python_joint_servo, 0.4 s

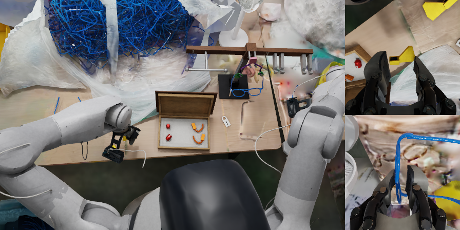R joints -149 82 52 -67 -36 -44 -50, 442 -487 71, -8 -1 -100, 100 0 -8, 18. L joints -37 -44 55 -116 143 -19 50, 336 228 75, -5 -5 -100, 38 92 -7, 41. Camera 45 54 1144, 34 0 -94, 2 -100 0
right.servo_j([-2.607, 1.426, 0.913, -1.173, -0.635, -0.767, -0.874])
right.gripper.move(0.018)
left.servo_j([-0.652, -0.771, 0.959, -2.031, 2.491, -0.333, 0.880])
left.gripper.move(0.041)

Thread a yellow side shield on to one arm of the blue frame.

right.servo_j([-2.293, 1.487, 0.832, -1.402, -0.842, -0.594, -0.988])
right.gripper.move(0.000)
left.servo_j([-0.800, -0.743, 0.852, -1.899, 2.236, -0.350, 1.141])
left.gripper.move(0.000)
